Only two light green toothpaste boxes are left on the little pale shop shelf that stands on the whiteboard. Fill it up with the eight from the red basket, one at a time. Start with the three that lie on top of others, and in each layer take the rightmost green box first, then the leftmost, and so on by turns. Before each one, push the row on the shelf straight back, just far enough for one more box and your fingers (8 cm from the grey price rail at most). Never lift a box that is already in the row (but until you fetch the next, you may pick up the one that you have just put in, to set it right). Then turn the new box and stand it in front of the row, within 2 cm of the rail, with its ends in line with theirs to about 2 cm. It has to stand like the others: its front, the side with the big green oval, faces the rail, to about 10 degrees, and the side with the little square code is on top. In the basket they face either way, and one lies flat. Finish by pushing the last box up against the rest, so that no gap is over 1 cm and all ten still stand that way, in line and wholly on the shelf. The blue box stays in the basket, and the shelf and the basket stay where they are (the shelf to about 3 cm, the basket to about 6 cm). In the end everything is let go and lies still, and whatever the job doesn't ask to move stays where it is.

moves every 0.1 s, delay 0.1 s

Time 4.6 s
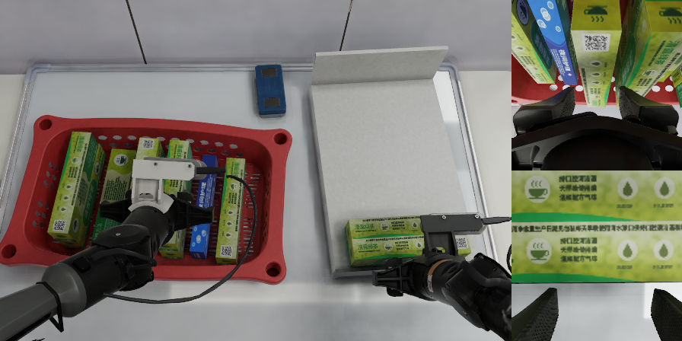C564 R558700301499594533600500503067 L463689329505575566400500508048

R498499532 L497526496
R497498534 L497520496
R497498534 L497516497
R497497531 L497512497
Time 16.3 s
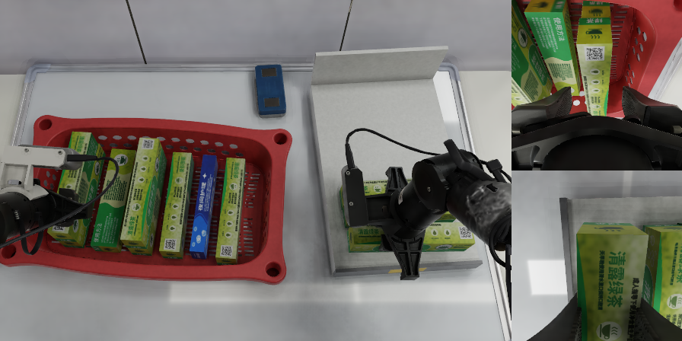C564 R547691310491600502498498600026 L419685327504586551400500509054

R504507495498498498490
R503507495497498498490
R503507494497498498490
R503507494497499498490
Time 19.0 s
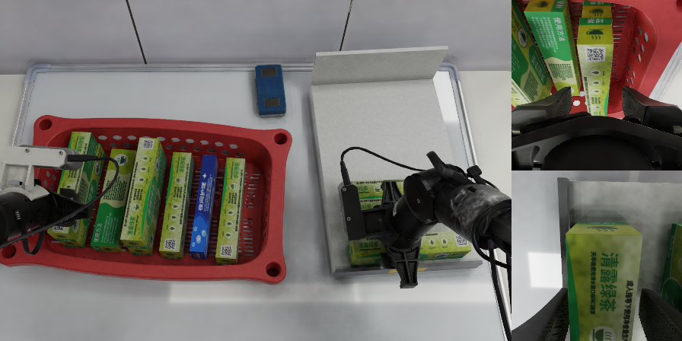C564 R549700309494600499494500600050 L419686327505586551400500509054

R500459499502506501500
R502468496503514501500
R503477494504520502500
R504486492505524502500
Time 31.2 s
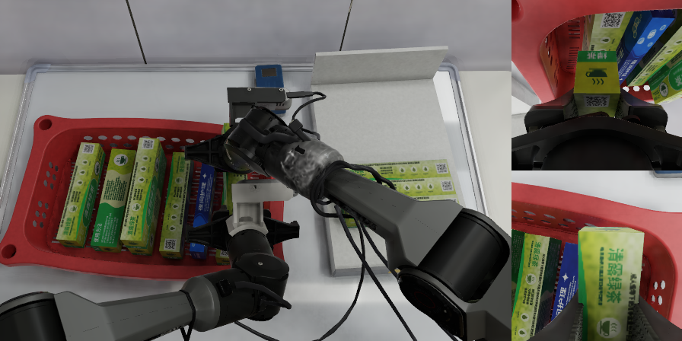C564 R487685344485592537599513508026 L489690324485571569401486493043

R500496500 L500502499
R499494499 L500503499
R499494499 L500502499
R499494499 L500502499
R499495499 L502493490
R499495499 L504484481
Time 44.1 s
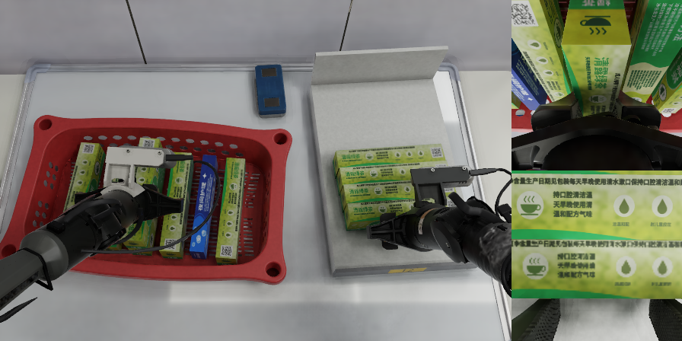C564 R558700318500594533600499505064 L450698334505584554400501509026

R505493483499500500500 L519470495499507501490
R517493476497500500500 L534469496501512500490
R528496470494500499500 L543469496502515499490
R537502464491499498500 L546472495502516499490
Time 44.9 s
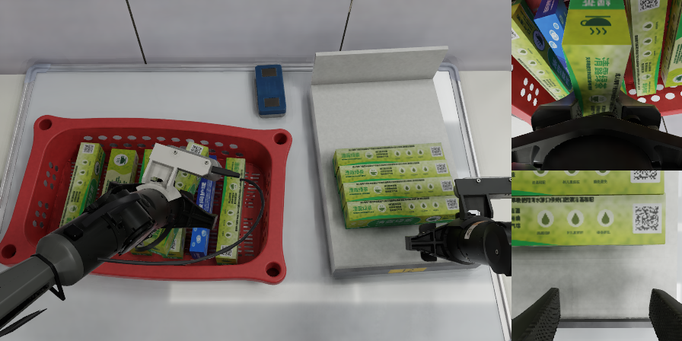C564 R572695311500594533600499503064 L468688328515587547407497535026

R532504460490498500500 L548481492501516499490
R530504460491497501500 L548481492501515498490
R528504461491497501500 L548481492501515498490
R523504463492497502500 L549480493500515498490
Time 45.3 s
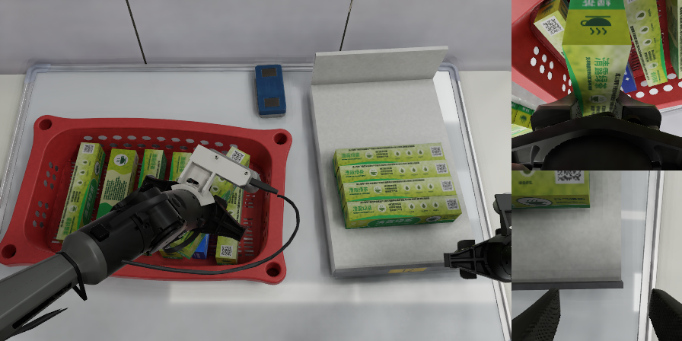C564 R586694303502596529600497502064 L482686325522588543414496551027

R519504465492497503500 L549480493500516498490
R508505474493497503500 L549481492500516497490
R498504482495497504500 L549481490500516497490
R492504488496498504500 L549482488500516497490
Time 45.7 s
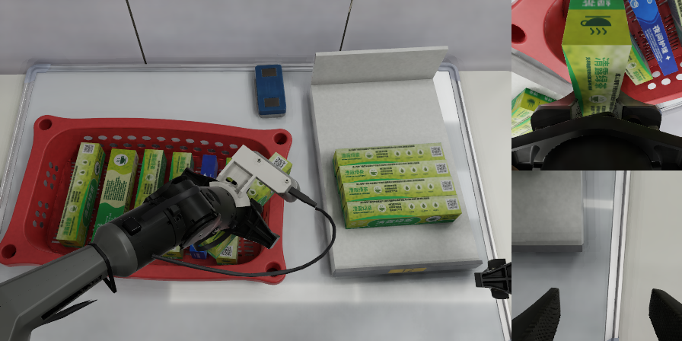C564 R594694296503597525600496503064 L496683322529588537424497565027

R491504489496498504500 L549482487499516498490
R491503490496498503500 L549482485499516498490
R491503490496498503500 L548483484499516498490
R492503492497499503500 L548484483500517497490
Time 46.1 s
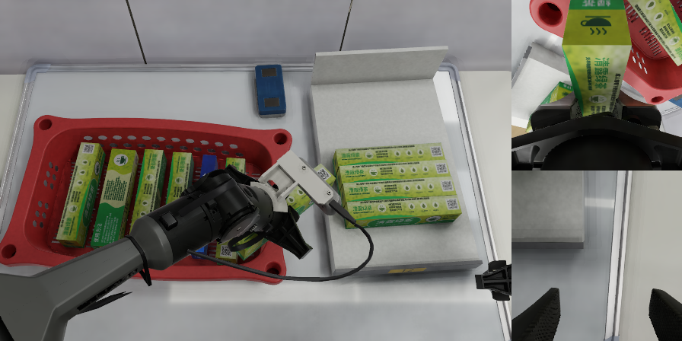C564 R593694295501597524600498504064 L509681318534589530437498577027

R494503494 L548484482500517497490
R496503496 L548485482500518497490
R498502497 L548484482499518497490
L548485483500518497490
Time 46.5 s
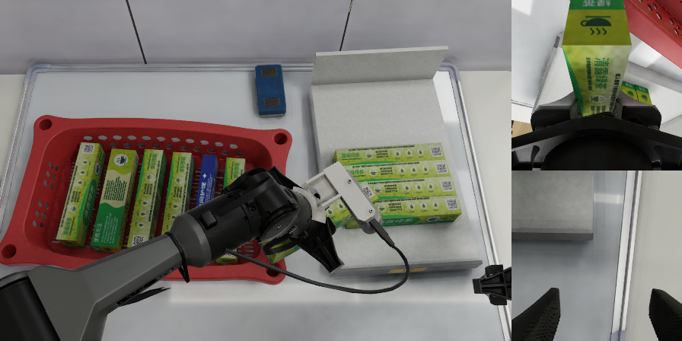C564 R592695294499598522600500505064 L523681314538590522452499588027

L548486484500518496490
L549487487501517495490
L549488490501517494490
L549492493501517494490
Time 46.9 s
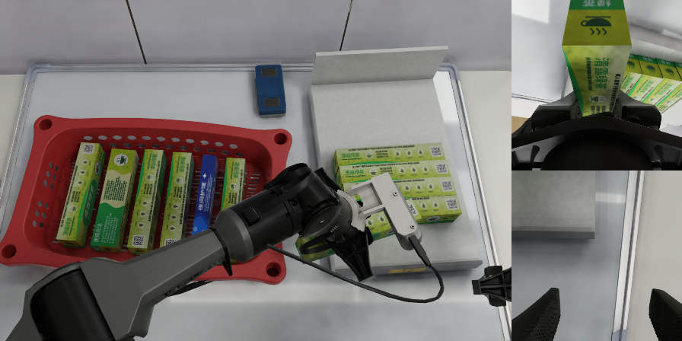C564 R592695294499598522600500505064 L537682310542590513469500595027

L546494496502517493490
L533492496501513494490
L527495497501510494490
L524496498501509494490
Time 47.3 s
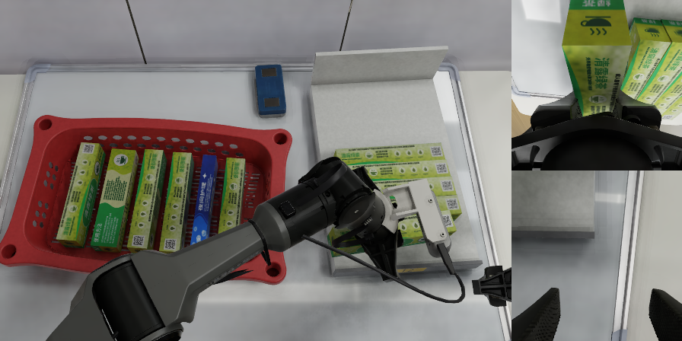C564 R592695294499598522600500505064 L549685311547588507485501599027

L523496499502508494490
L519495498502507494490
L514494498501505495490
L512492498501503494490
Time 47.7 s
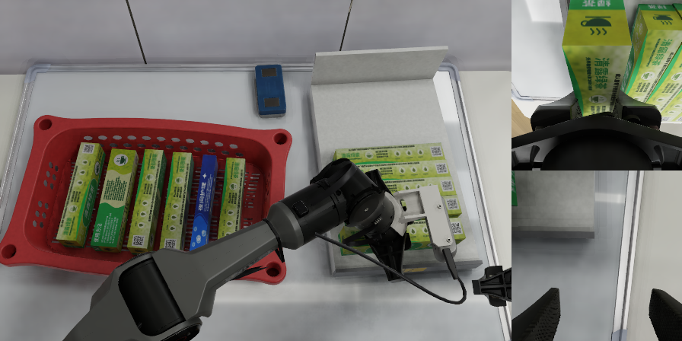C564 R592695294499598522600500505064 L554690311548588504492500600027

L512490499501502494490
L512489500501501494490
L511490500501501494490
L511491501501501494490
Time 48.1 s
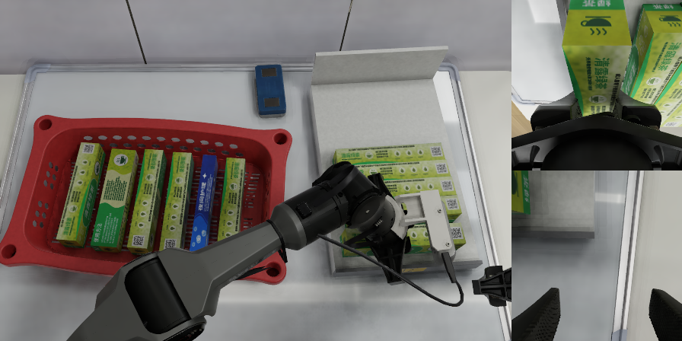C564 R592695294499598522600500505064 L555693311548588502494501600027

L511489501501501494490
L509488500501501494490
L508486500501500495490
L508484501501500494490
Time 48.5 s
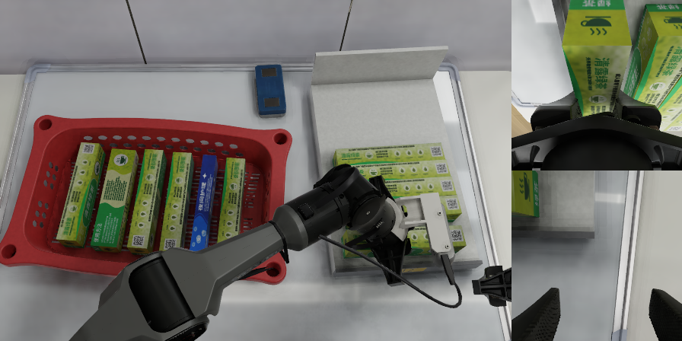C564 R592695294499598522600500505064 L556695311549587502495501600027

L508483501501500495490
L507483501501500495490
L507483500501500495490
L507484500501500495490
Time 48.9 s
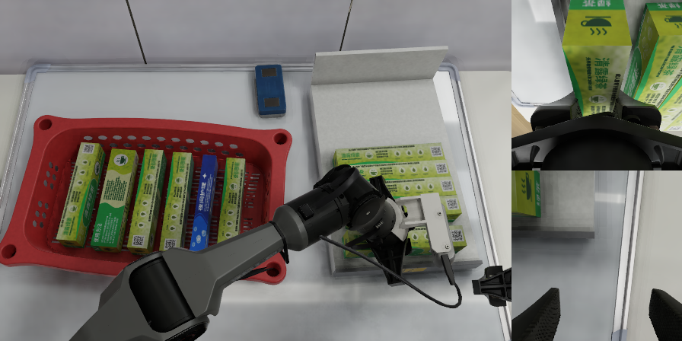C564 R592695294499598522600500505064 L556695311549587502495501600027

L506485501501500496490
L504487501501500497490
L502490501
L500496500
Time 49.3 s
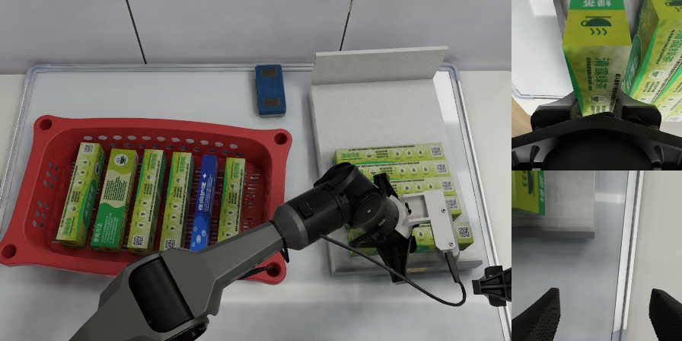C564 R592695294499598522600500505064 L558692311552585502495500600027

hold
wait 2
L501508499
L502514498499500499490
L503520498
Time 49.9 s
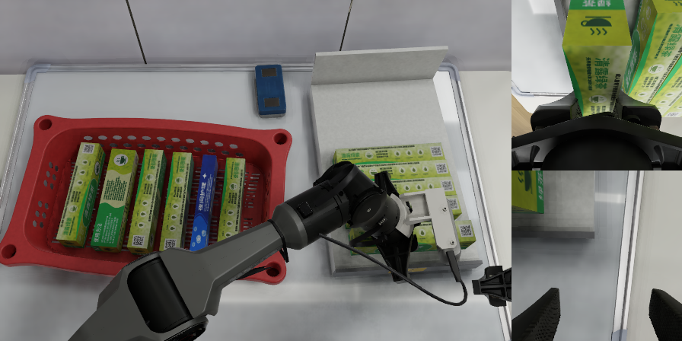C564 R592695294499598522600500505064 L558691311553585503495500600027

L502526498
L501524499
L500522499
L500520499
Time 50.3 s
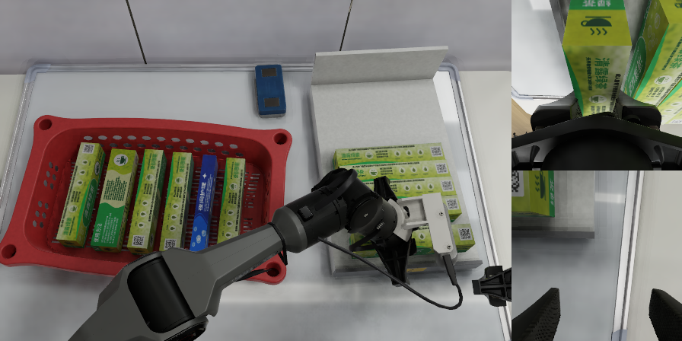C564 R592695294499598522600500505064 L559695311555584503495500600027

L499519499
L499516498499500502524
L499514498499500502524
L498513498499500502517
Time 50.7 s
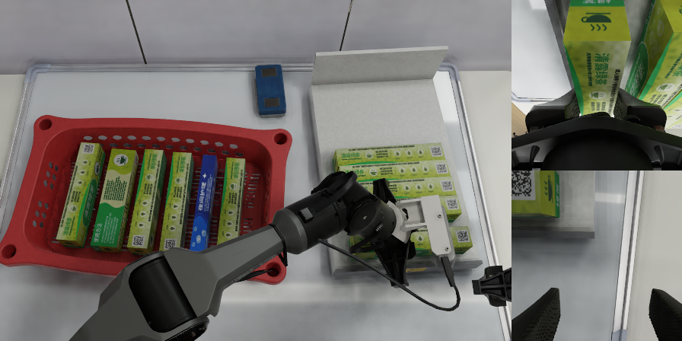C564 R592695294499598522600500505064 L559697311555583503495500600040

L498514498
L497514497
L497513497
L498512497
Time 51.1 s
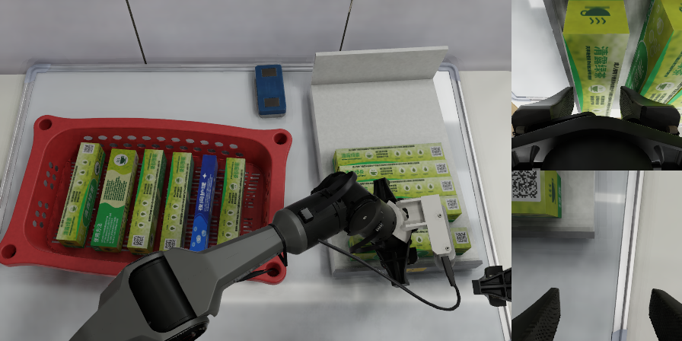C564 R592695294499598522600500505064 L559697311556583503495500600050

L498498498
L498484498
L496470499499498501500
L493461501499496501500
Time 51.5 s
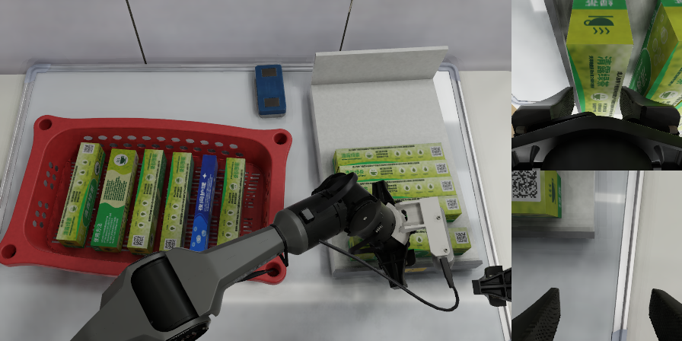C564 R592695294499598522600500505064 L559698310554584502495501600050

L482466504499489502500
L473473507499482504500
L465482508499477505500
L462489510499475504500
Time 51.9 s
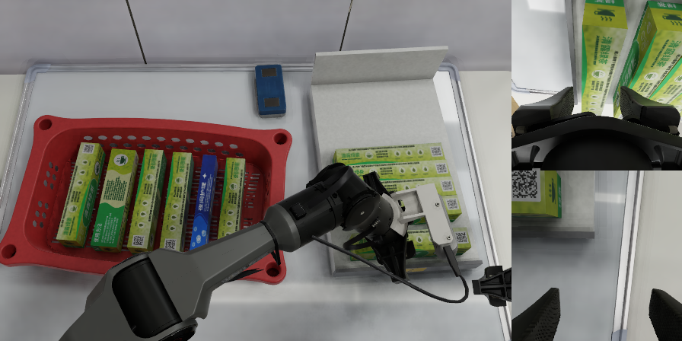C564 R592695294499598522600500505064 L553690311551586506483503598050

L460492509499475503500
L459492509499475502500
L458492510498476501500
L457493511498476501500
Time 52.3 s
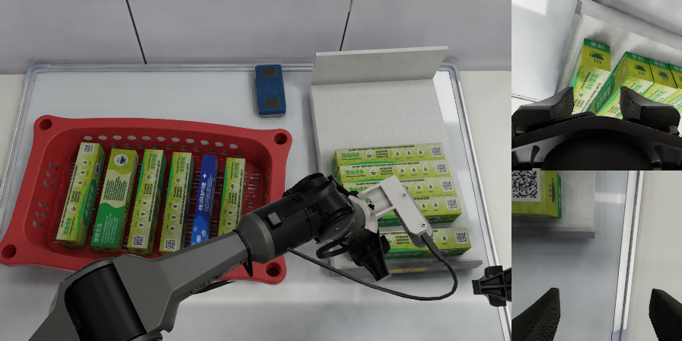C564 R592695294499598522600500505064 L540689312542589517457503590050

R490501502501500500500 L457494512498476501500
R480502505502500499500 L456495513499476501500
R472503507 L455496513500476501500
R471503508503502498500 L455496513500477500500
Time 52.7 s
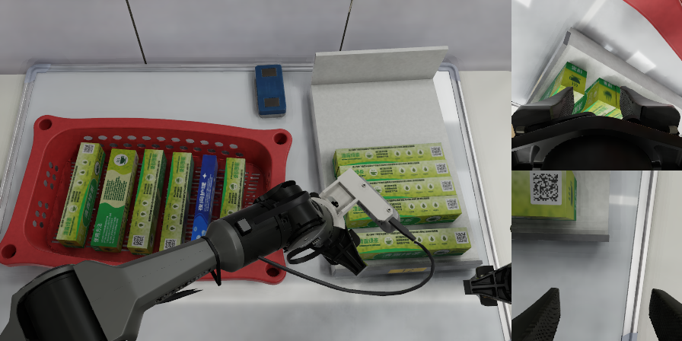C564 R587695294498597523600501506064 L526689314535591523436505577050

R472503508504502498500 L455496512501477500500
R472503508504502499500 L455497512501476500500
R472503509504502499500 L455498511502476500500
R472502509504501499500 L455499511502476500500
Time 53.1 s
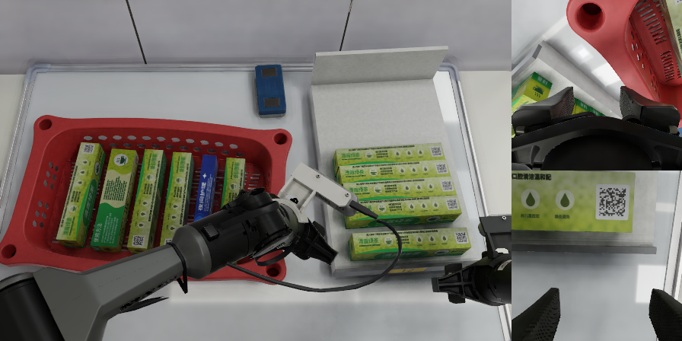C564 R577697296499597525600499505064 L512690316526592530419504558050

R472502509505501500500 L456501510501475500500
R473503508505501500500 L458502510501475501500
R482503506503501500500 L470500509501482500500
R484503505502501500500 L473501508501484501500
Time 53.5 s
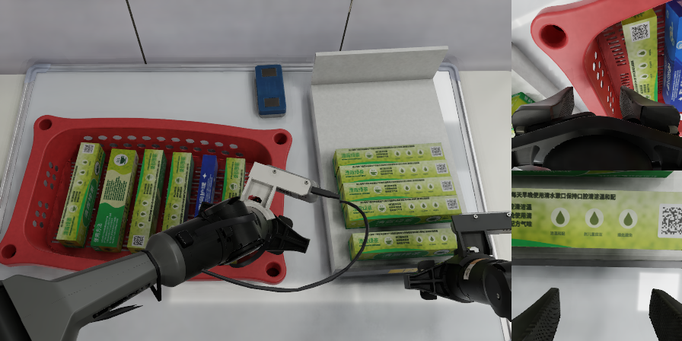C564 R568697298500596529600499505064 L499692318516592536406503535050

R486503504 L474501506501486501500
R485503504502499500500 L474502506500486501500
R488503504 L477502505500488502500
R489503505 L481502505501490502500
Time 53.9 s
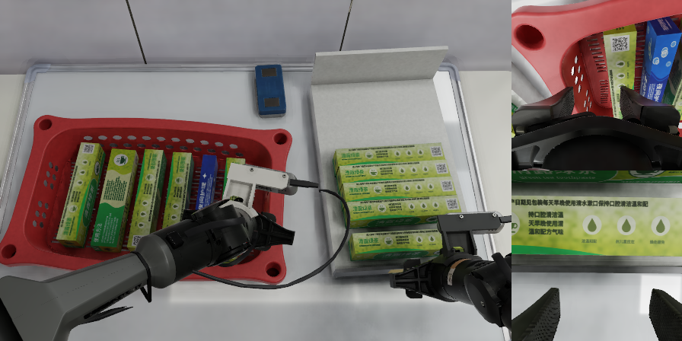C564 R564698299499595531600499504064 L493694319511592537402503522050

R490503504502500500500 L484502505501492502500
R490503504 L485503504501493502500
R491502504 L487503504501494502500
R491503503 L487504504501495502500
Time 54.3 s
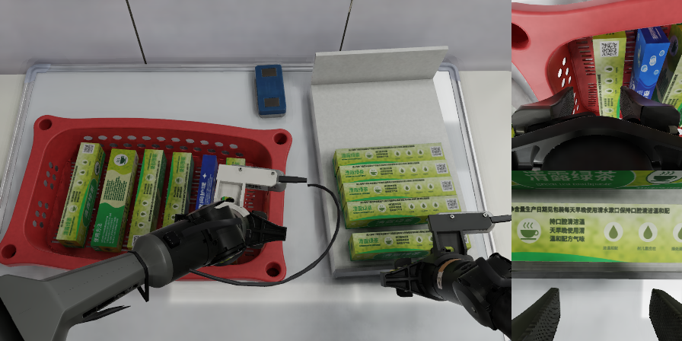C564 R561698299499595532600500504064 L489695319507592537401502514050

R492502503 L488504504501495501500
R492502503 L489504504501496501500
R495501504 L493501505502497501500
R496500504 L495499505
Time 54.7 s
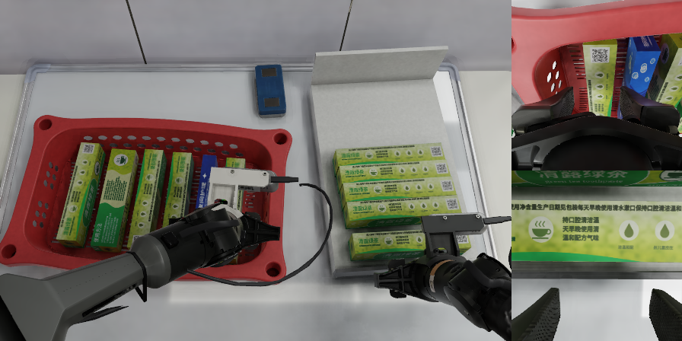C564 R559699299500595532600499504064 L487697319505593537401501510050

R497499504 L496498505
R497499504 L497498504
R498499504 L497499503
R498499504 L496499504
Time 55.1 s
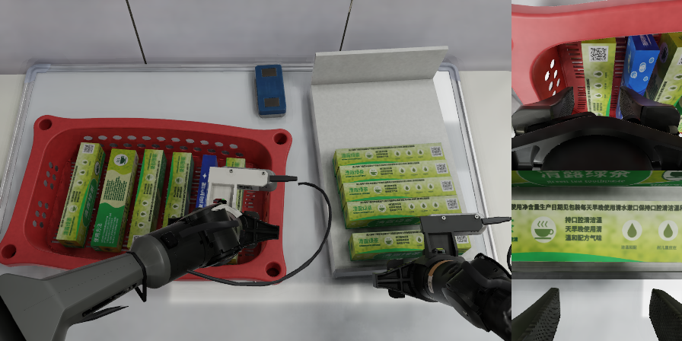C564 R558699299500595532600499504064 L486697319505592538400501509050

R498499504 L497499503
R498499503 L498499502
R499499502
hold
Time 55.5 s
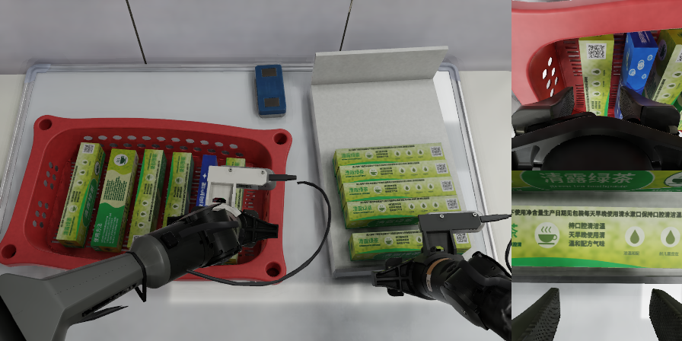C564 R558699300500595533600499504064 L486697320504592539400500509050

hold
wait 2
R503502508501500500500 L499509499
R505503517 L499519499
R504502526 L500527500
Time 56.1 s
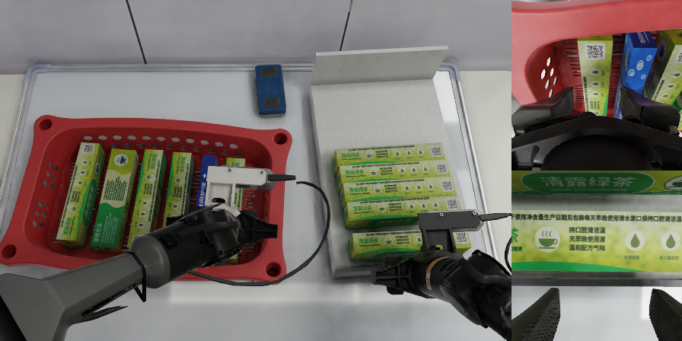C564 R558699301500594533600499504064 L485698320504592539400500509050

R501500531 L501533500
R499500533 L502529500
R498499534 L502524500
R498498531 L502516500
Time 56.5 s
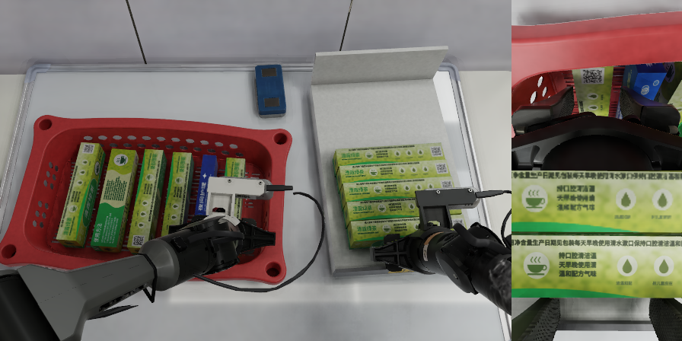C564 R559700310500595532600498505064 L485706320504592539400500508050

R498497529 L501512500
R498496521503500502500 L500509499499500500460
R498496514503500502500 L499506499499500501460
R498496509503500502500 L499505499499500501475
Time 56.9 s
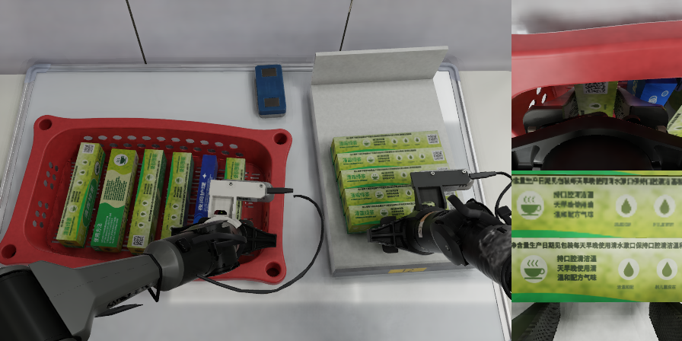C564 R559701316500595531600498505064 L486709320504592540400501509031

R498496508503500501500 L499505499499500501485
R498496508503500501500 L499504499499500501485
R498496508503501502500 L499504499499500501485
R498496507503500501500 L499495499
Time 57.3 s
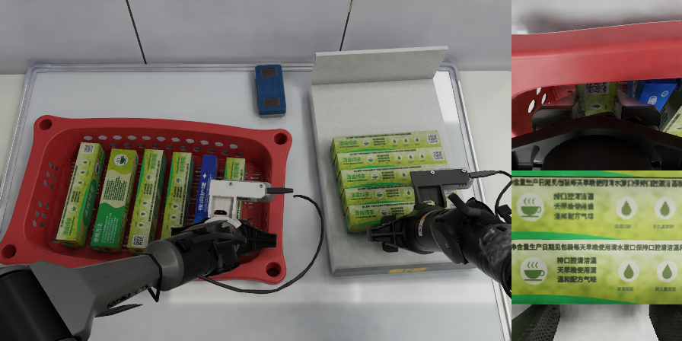C564 R559701317500595531600498505064 L486709320504592540400501509026

R499496506503500501500 L499486499
R499496505 L499473499
R499497503 L500461499
R500498502 L505451500502500498490
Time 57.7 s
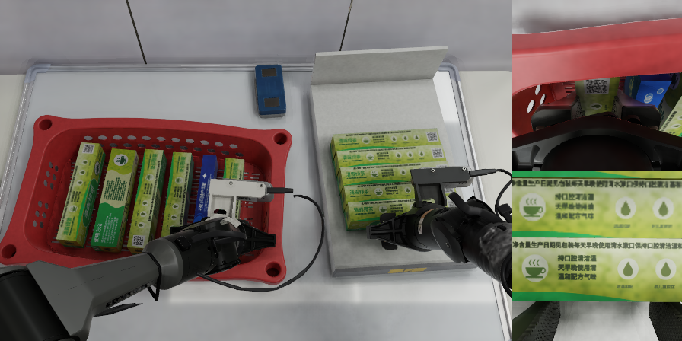C564 R558701318499595532600499505064 L485707320502593538400499509026

R500498501 L511445502505501496490
L518446502508501495490
L524447500510502495490
R504493493498502500500 L531453496510501495490
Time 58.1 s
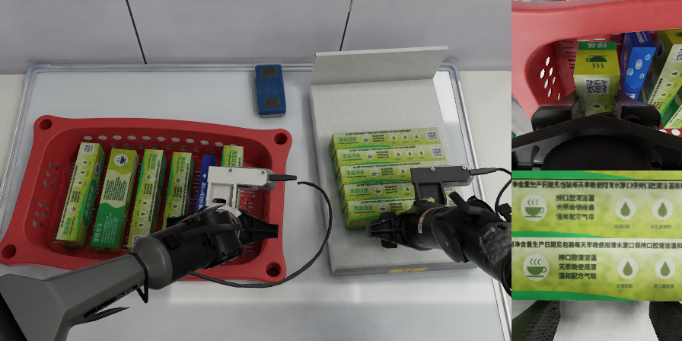C564 R558700318499594533600499505064 L486695320502591540400499508026

R507487486497503500500 L535457495511501494490
R509477489491507500500 L539466493510500494490
R509470493485510500500 L541474491508500494490
R500473503485510500500 L543480491507499495490
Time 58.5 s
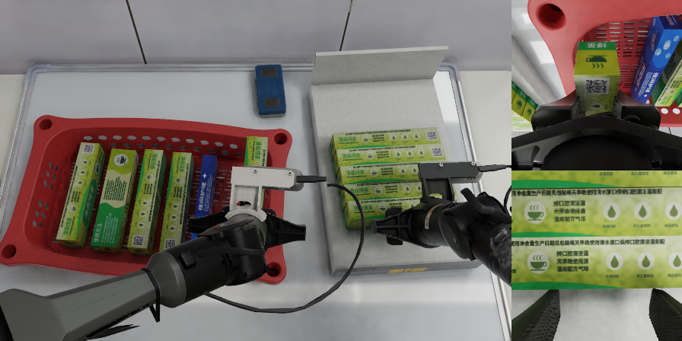C564 R560695318500595531600499501064 L497686318507587548400502509026

R489476511489509500500 L543483490506499495490
R480487511491506499500 L543484490507500495490
R475494507491505498500 L542484490507500495490
R473494502492504498500 L538493490508500497490
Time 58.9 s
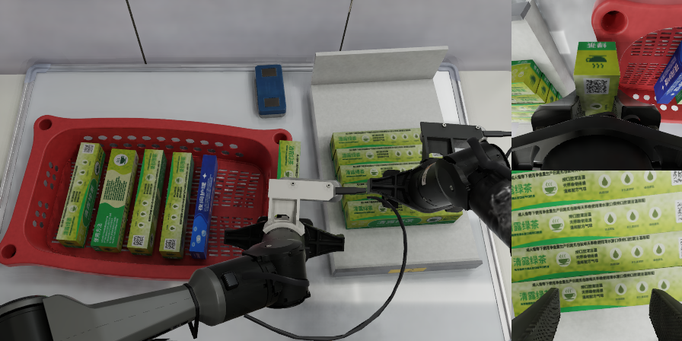C564 R555684327501596528600502492064 L511685314509584553401505509026

R472491498493503498500 L535502490508501499490
R471489492493502498500 L523511492508501501490
R471489489493501497500 L515515495508501503490
R470492486494501497500 L508505498506501501490
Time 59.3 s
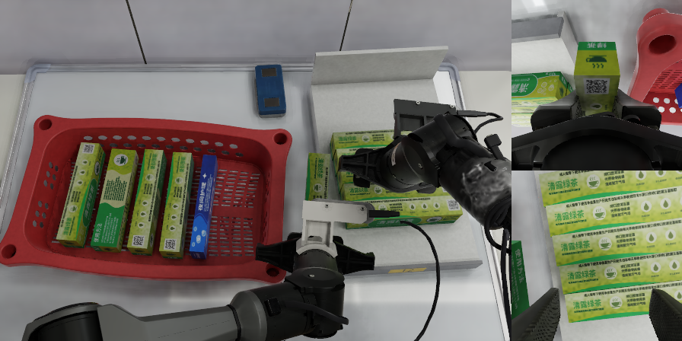C564 R544677331500596528599503490064 L520691311509581558401503511027

R470495486494501496500 L505496500504501500490
R481502486494501496500 L504490500503501498490
R484506487494501495500 L504488500503501498490
R486509488494501494500 L504488500502501498490
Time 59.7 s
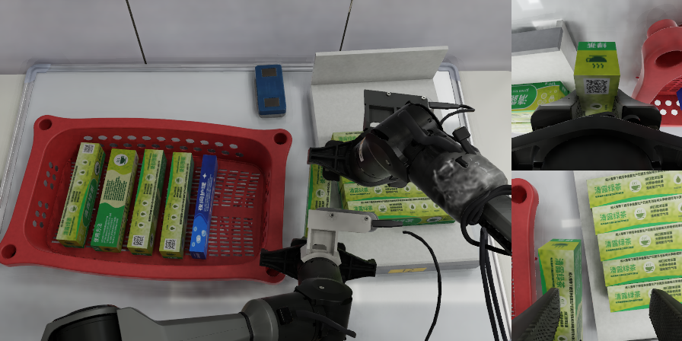C564 R533672331499596529599505489064 L521694311507580560401501511027

R485510489495501494500 L504489499
R489510489495501494500 L503490499
R493512489495501494500 L503490500
R496513489495501494500 L502491501
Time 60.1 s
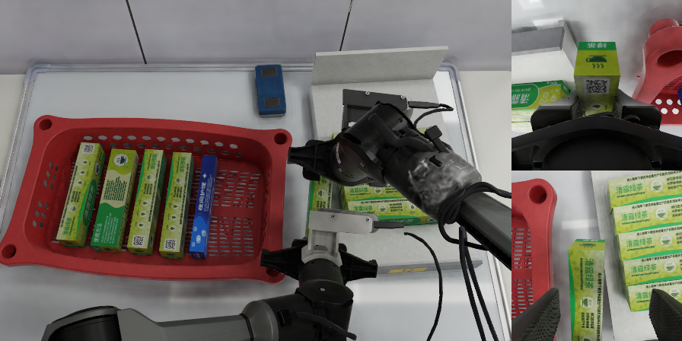C564 R526672331500595530599504489064 L521693310508579560401501512027

R497513489495501494500 L501493501
R498513489495501494500 L501495501
R498513490495501494500 L501497501
R499513490495501494500
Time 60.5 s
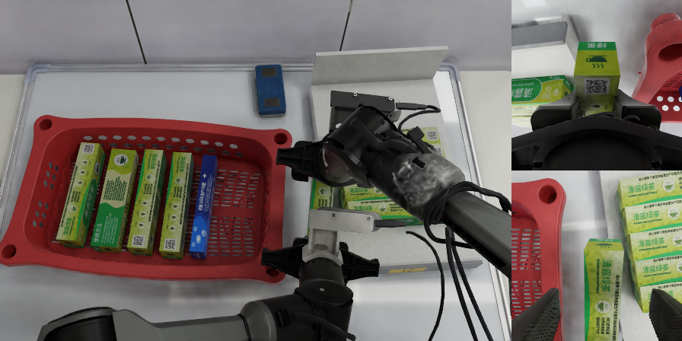C564 R523672332500595531599503489064 L522692311509579561401502512027

R501513489495501495500
R504512489495500495500
R506511489495500495500
R506511489495500494500
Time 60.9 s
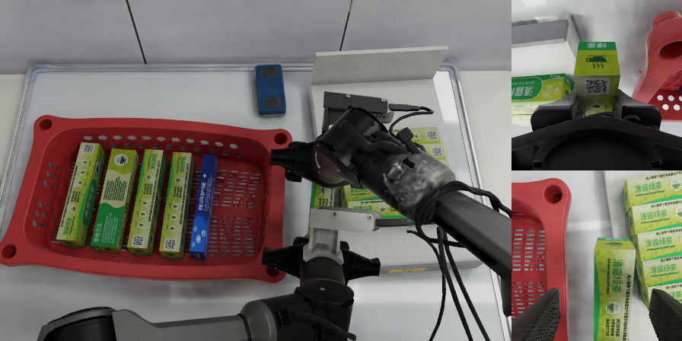C564 R521673332501595532599503488064 L522691311509579561401502512027

R506511489495500494500
R507511489495500495500
R507510491495501496500
R506508493496501496500
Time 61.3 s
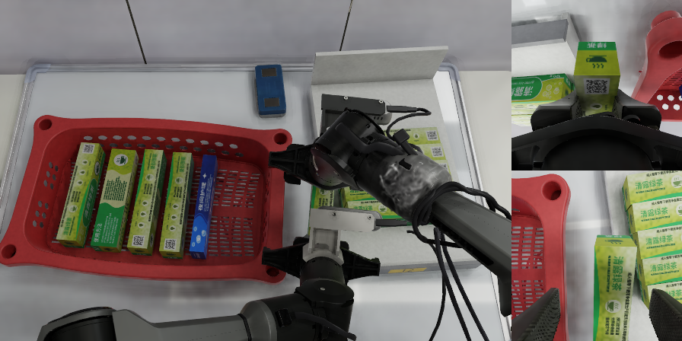C564 R521674331502595531599501489064 L522691311509579561401502512027

R504505495497500498500
R502502497
hold
hold
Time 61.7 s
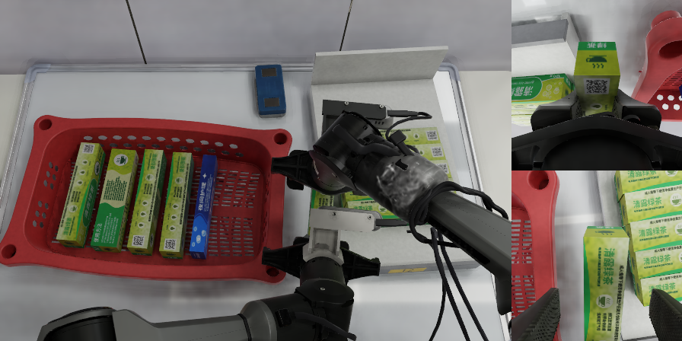C564 R523675329505596528599498488064 L522691311509579561401502512027

hold
R500507502
R500515503
R500522505
R499525509
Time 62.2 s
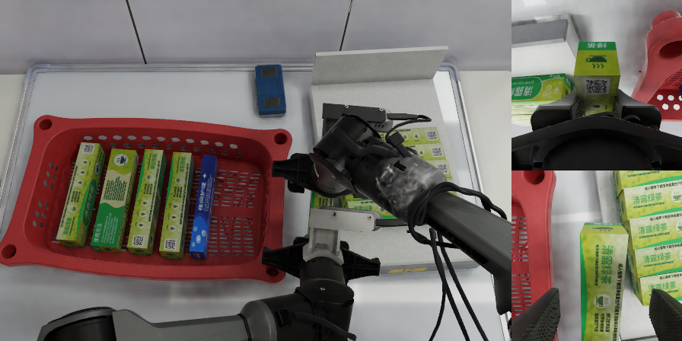C564 R523678329506596526599497488064 L522691311509579561401502512027

R498522510
R499517509
R499511508
R499507507
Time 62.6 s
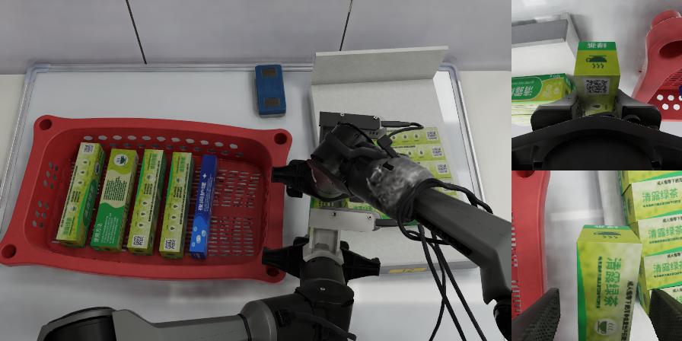C564 R523685330505597525599497489064 L522691311509579561401502512027

R499503506501501500460
R500502505501501500460
R500500505501501500460
R500499505502500501479
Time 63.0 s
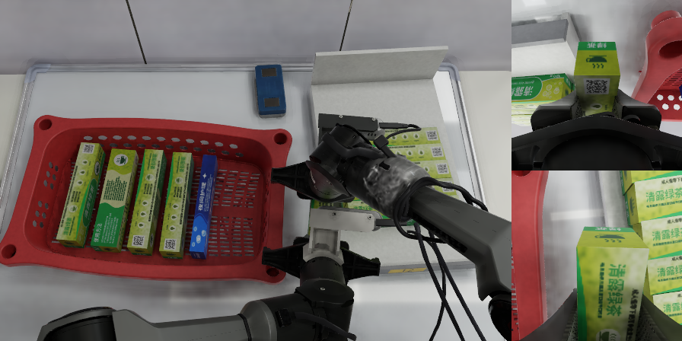C564 R523687330505597525599497489029 L522691311509579561401502512027

R500499505502500501485
R500499505502500501485
R500499505502501501485
R500499505 L500501500500500500528
R500499504 L500501500500500500528
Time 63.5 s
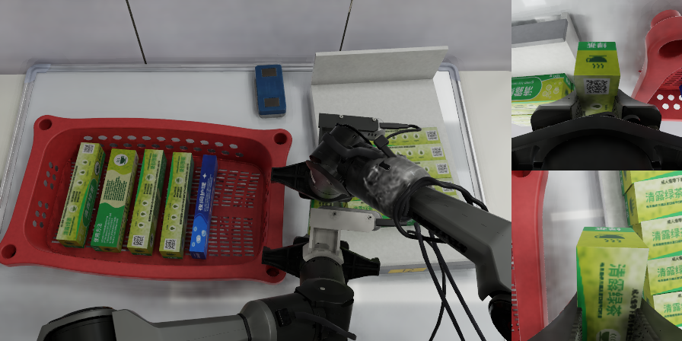C564 R523687331505597525599498488026 L522691311509579561401502513030

R500499503 L500501499500500500520
hold
R499499498
R499499498
